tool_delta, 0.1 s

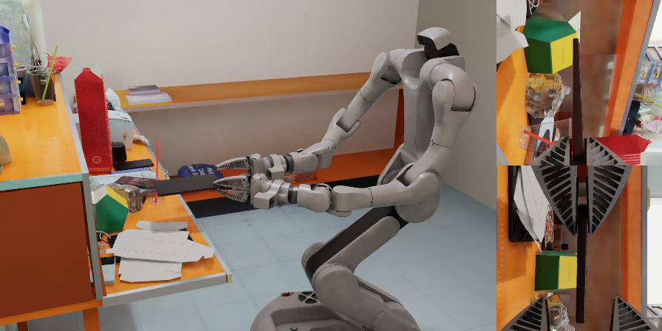R -94 677 1752, -91 1 -42, -1 -100 -1, 59. L -98 675 1657, -96 -1 29, 0 -100 -1, 11. Base. Camera 806, 0 34 94, 100 0 0

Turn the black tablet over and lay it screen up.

R499498507498503499482 L500500500500500500489 B500500500
